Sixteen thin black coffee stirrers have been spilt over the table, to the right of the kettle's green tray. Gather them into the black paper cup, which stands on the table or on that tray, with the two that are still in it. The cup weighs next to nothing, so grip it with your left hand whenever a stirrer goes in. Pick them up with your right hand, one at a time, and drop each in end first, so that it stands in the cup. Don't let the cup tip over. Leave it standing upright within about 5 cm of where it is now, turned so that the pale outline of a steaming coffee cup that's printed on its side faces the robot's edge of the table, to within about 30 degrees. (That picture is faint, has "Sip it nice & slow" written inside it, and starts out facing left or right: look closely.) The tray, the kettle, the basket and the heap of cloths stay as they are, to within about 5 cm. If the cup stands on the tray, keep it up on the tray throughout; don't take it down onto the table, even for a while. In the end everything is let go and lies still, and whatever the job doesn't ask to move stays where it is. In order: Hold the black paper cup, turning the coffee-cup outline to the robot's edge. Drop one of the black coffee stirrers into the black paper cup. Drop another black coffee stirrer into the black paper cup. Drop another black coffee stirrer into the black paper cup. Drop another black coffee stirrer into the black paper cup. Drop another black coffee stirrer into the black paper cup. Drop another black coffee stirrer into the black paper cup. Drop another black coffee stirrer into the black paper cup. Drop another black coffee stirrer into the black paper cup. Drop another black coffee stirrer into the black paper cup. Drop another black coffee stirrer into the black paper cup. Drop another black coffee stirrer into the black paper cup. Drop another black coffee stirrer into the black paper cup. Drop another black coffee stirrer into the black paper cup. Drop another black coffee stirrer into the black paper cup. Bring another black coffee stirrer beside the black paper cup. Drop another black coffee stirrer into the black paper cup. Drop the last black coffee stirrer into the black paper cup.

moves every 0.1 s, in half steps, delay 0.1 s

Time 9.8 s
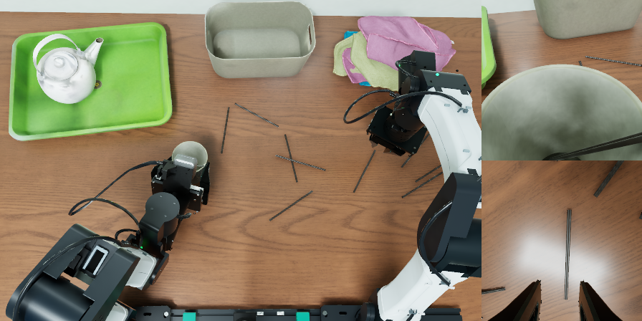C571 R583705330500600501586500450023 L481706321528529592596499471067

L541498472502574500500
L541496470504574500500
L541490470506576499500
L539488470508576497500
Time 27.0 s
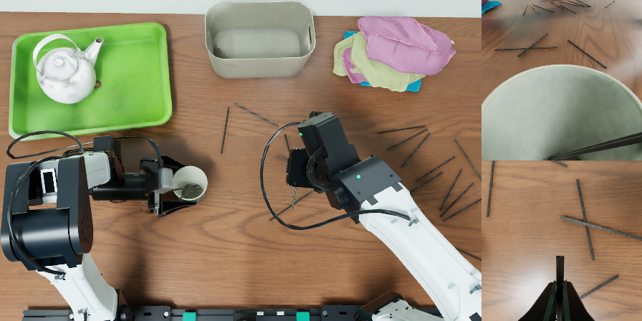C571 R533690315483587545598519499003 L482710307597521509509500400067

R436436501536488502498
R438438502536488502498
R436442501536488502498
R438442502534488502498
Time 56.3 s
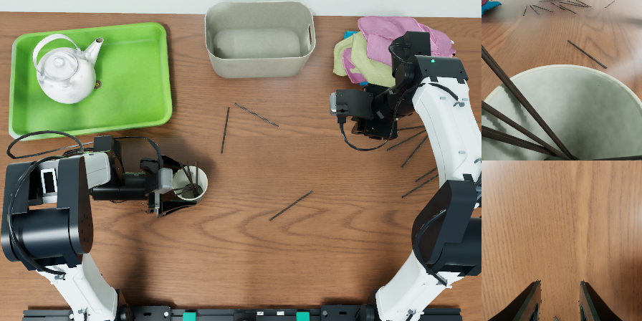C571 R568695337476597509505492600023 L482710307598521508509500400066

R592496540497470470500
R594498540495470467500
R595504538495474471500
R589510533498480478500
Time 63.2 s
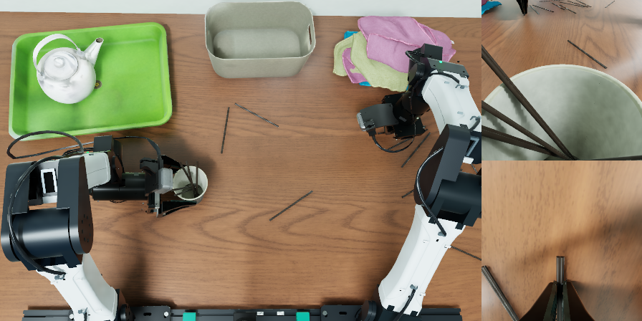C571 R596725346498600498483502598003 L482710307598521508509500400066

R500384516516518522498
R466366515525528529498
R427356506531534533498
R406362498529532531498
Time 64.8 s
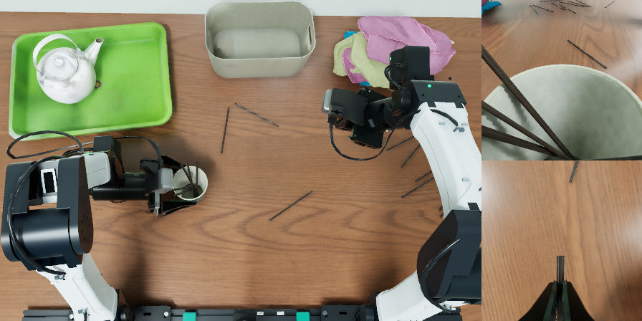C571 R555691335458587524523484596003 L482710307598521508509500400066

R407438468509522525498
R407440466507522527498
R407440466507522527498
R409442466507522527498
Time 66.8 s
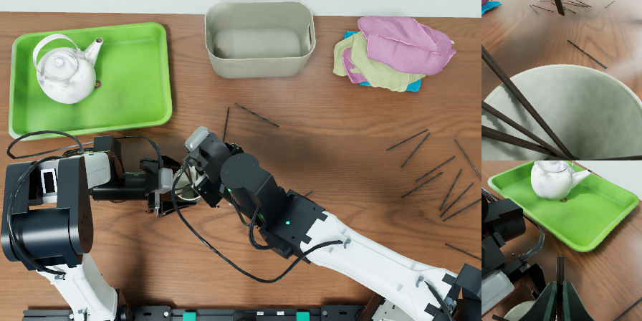C571 R481674313435540564568493573003 L482710307598521508509500400066

R471504493502530518498
R496496500501522512498
R512504505501516510498
R514526499503512510498
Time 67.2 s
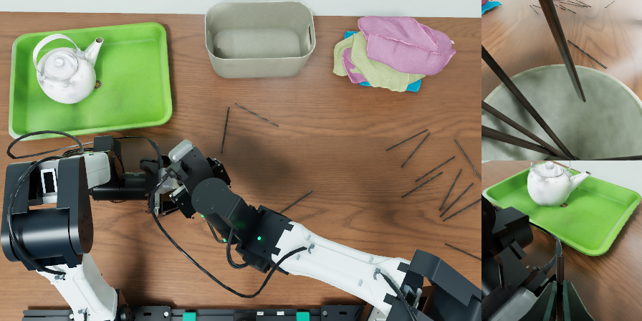C571 R475678311439535571575497566003 L482710307598521508509500400066

R517558494499508506498
R519572492498508502498
R517552492500506504498
R515530493499506506498
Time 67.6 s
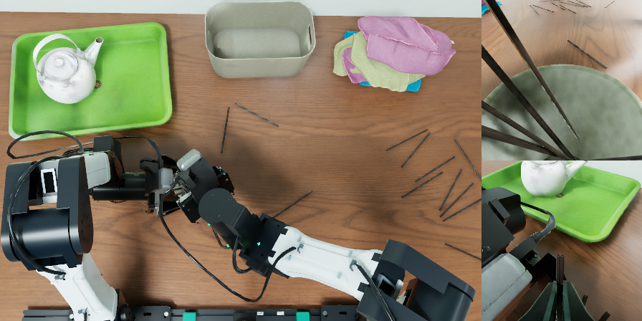C571 R477690311440535572576498564003 L482710307598521508509500400066

R511504495501506506519
R504488498501506506519
R502480500501506508513
R502478502503506508500
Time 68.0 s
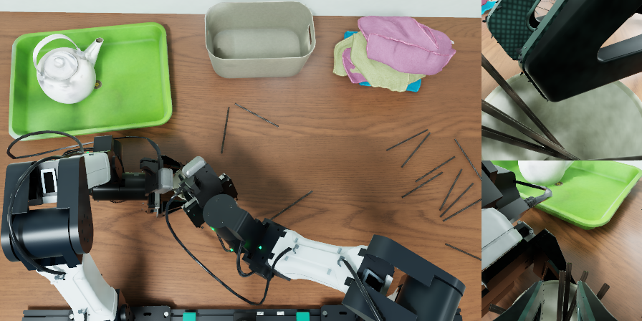C571 R479695310441536572577498564020 L482710307598521508509500400066

R502478502503506508500
R502480500501506506500
R516484498489518507500
R531482495479528510500
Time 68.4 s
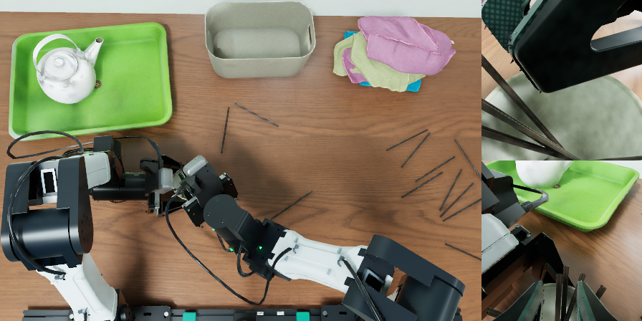C571 R479695310442536573578498563020 L482710307598521508509500400066

R546468501474536517500
R553448512477542526500
R562444521477544528500
R570448527475546526500
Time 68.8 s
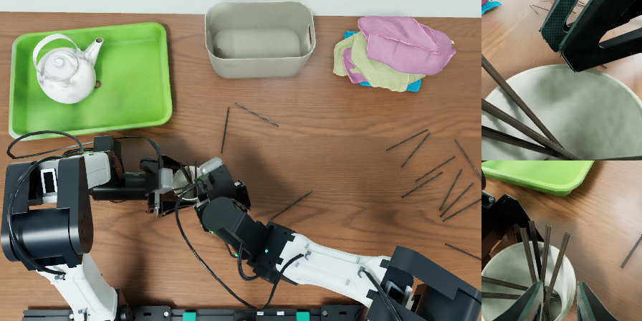C571 R489698308456550574587505549020 L482710307598521508509500400066

R575446536477544528500
R572442540481542528500
R568444539483538528500
R565450537483534526500
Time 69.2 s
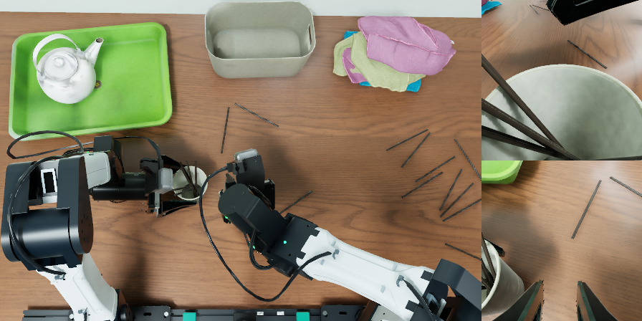C571 R504698311472561574596514525020 L482710307598521508509500400066

R563454535483530524500
R563454535486528523500
R559454534488526523500
R559454534488524523500
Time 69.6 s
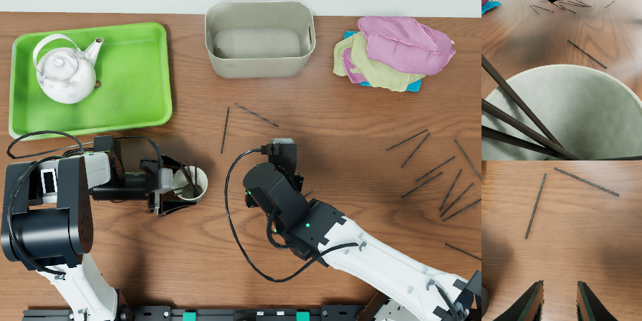C571 R519697315483569570598519504020 L482710307598521508509500400066

R561458534486522521500
R563458537488522521500
R563458537488520519500
R563458537488520519500
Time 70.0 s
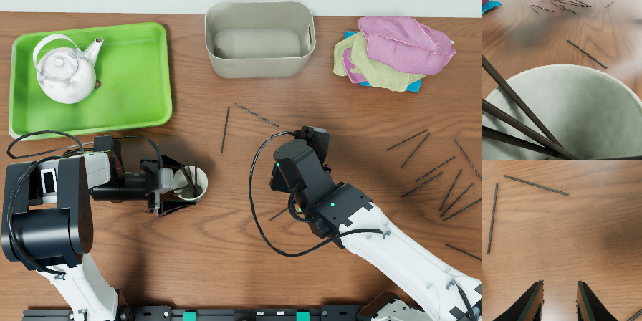C571 R533697319491577563596523486020 L482710307598521508509500400066

R561458536490520517500
R560462538490518517500
R564468539488518515500
R564476539487518513500
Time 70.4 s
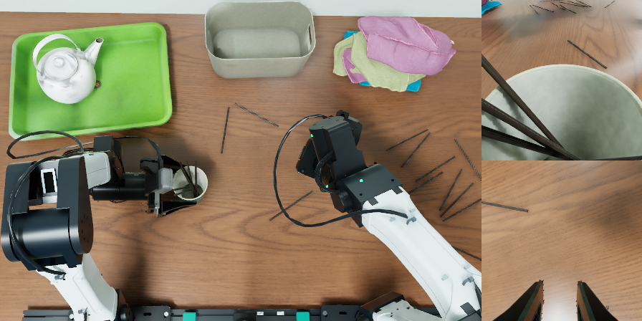C571 R546695323496583556592525469020 L482710307598521508509500400066

R564480539487518513500
R566480539487516513500
R568478539487516511500
R570478541487516511500
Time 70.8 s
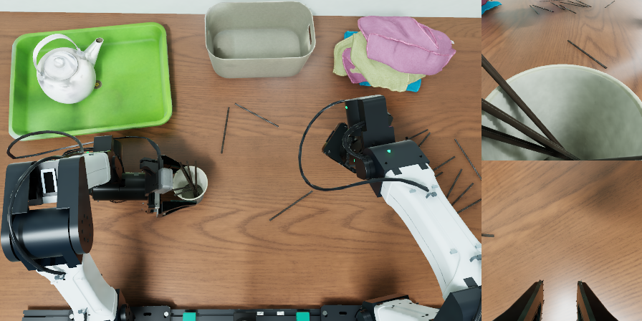C571 R560696328501589546585524452020 L482710307598521508509500400066

R570480543487516509500
R570480541487516509500
R570482541487516509500
R574482542487518509500
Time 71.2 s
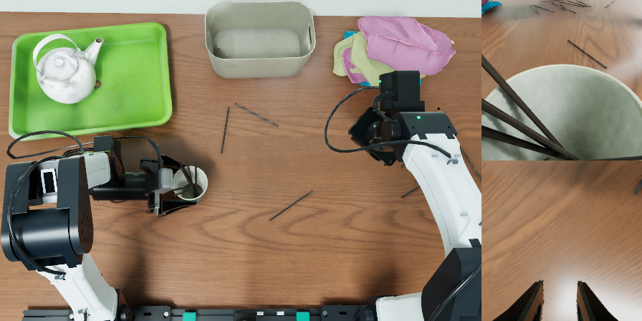C571 R573696332504594534576519438020 L482710307598521508509500400066

R576484544485520508500
R578486542483522508500
R578488542483526508500
R580490543481530510500
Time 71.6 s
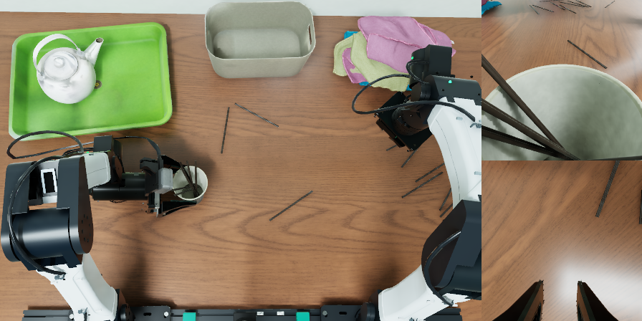C571 R586696336504598519566511426020 L482710307598521508509500400066

R578492540479534510500
R574496540479536508500
R570502538489528505500
R565506535500518504500
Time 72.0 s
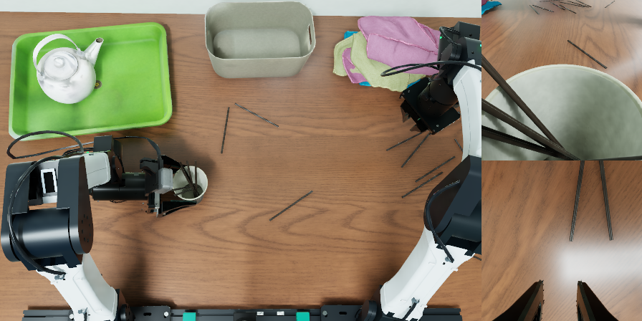C571 R599698341502600502552500415020 L482710307598521508509500400066

R550502523504510502500
R533510513
R517516508
R512522503
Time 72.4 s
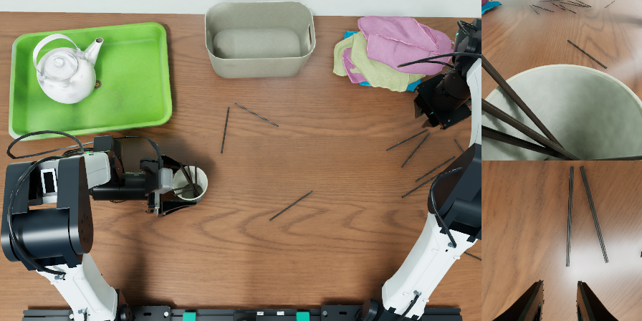C571 R606700344502600501546500411020 L482710307598521508509500400066

R511528495
R509524495
R508520497
R506520499
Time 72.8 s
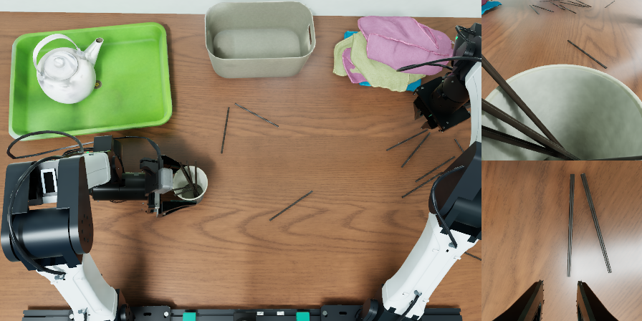C571 R607703344502600502545501411020 L482710307598521508509500400066

R506524497
R509524495
R507518495
R506512497
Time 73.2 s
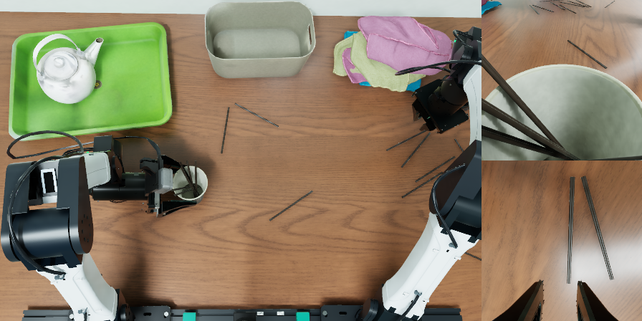C571 R608706344503600502545501411020 L482710307598521508509500400066

R504508498
R504508498
R504508498
R504508498
R502508498
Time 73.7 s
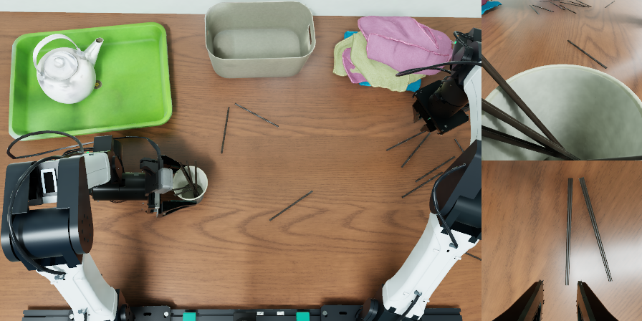C571 R608706344502600502546500411020 L482710307598521508509500400066

R500506500
hold
hold
hold
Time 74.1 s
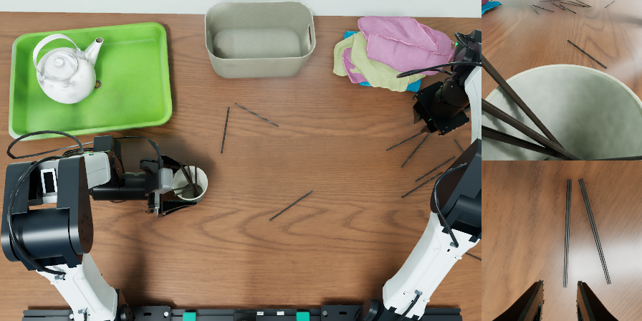C571 R609707344501600502546501411020 L482710307598521508509500400066

hold
R506530501
R512556503
R508554497
R505552492
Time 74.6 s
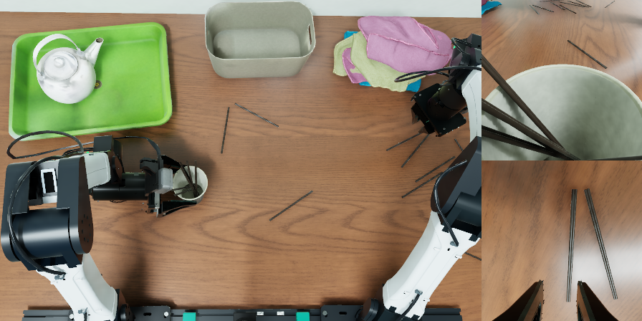C571 R610713345502600503546502411020 L482710307598521508509500400066

R502542498
R502532498
R500530496
R500526496
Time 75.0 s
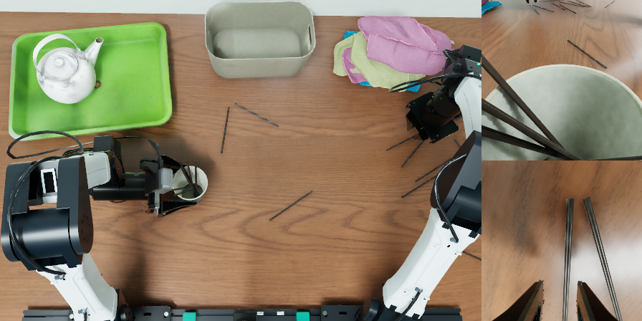C571 R610720344501600502546501411020 L482710307597521508509500400066

R500520498
R500518496
R500516498
R500514498498500500500
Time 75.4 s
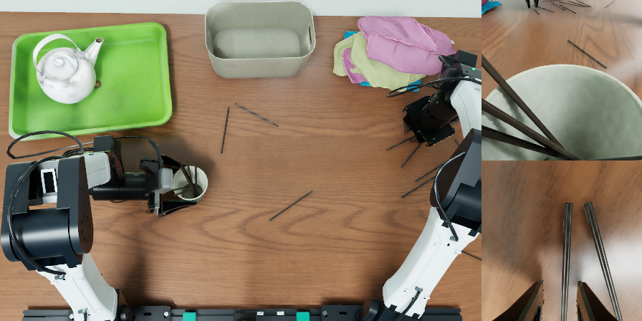C571 R610724344501600502547501411020 L482710307597521508509500400066

R498516496496500502500
R498516496
R498516496496500502500
R498518496
R499518494
R499518494
R499518494494500501500
R499518494
R498518496
R498518496494500501479
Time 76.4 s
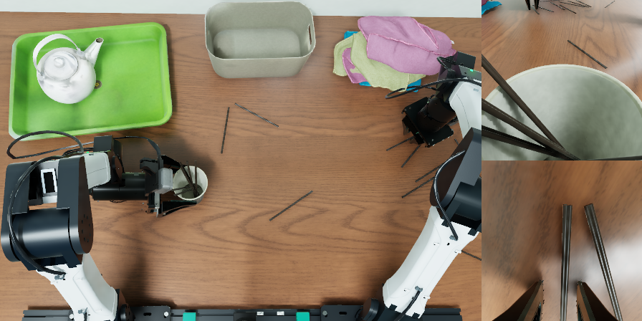C571 R610725344501600501547501411020 L482710307597521508509500400066

R498518496494500501479
R498518496496500502494
R500518496
R501516494494500501500
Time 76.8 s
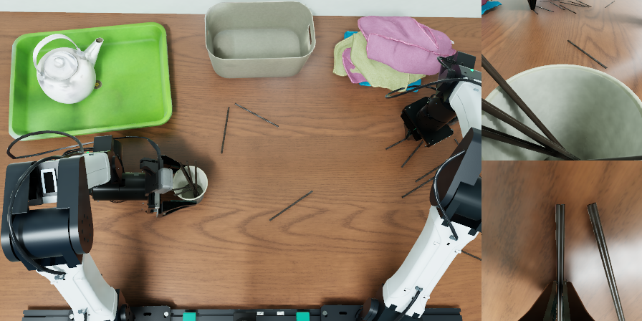C571 R610725344500600502547501412003 L482710307597521508509500400066

R499516494494500501500
R499516494
R500516496
R501516494
R501516494
R500516496
R500516496
R499516494
R499516494
R499516494
R499516494
R499516494
R499516494
R499516494
R500488498498502500498
R502460500500502498498
R504420504513490495498
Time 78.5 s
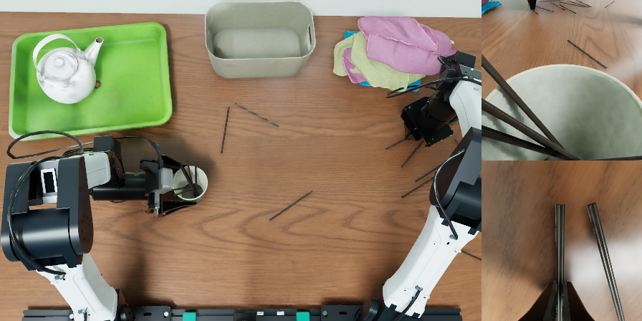C571 R610725344500600500547500412003 L482710307597521508509500400066

R507384513527478493498
R485370512537470490498
R459366506543466488498
R436386497541466490498
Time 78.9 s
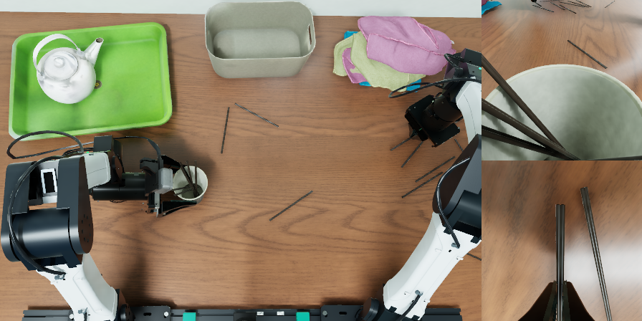C571 R609716342501600506554505416003 L482710307597521508509500400066

R416408491535466492498
R407420488533466493498
R407420488533468493498
R413420489533470493498
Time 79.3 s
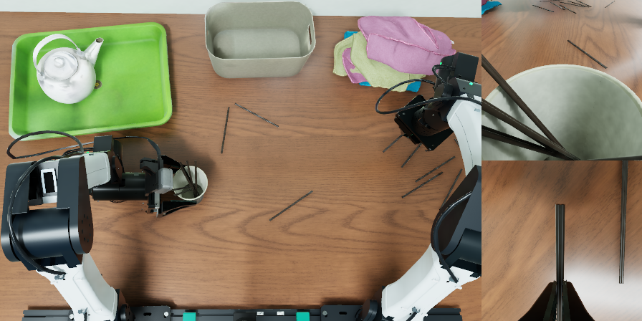C571 R598707340502598522567515427003 L482710307597521508509500400066

R413422489533472493498
R411426487533472495498
R409430483531472495498
R409430483531474495498
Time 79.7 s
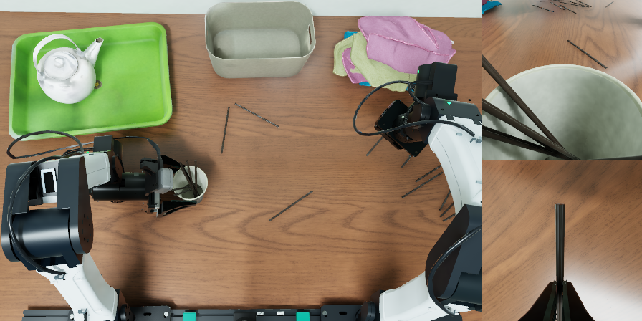C571 R585701337501594534577521440003 L482710307597521508509500400066

R409432483531474495498
R412436481531476495498
R412440479531476495498
R414442477531478495498
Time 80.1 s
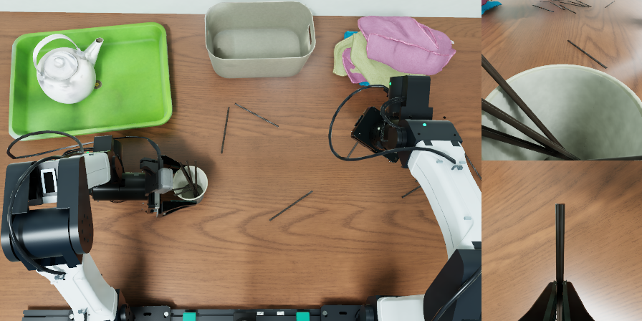C571 R570696334496589545586526456003 L482710307597521508509500400066

R416442477531480495498
R420442478531482495498
R420444478531484495498
R422446478531484495498
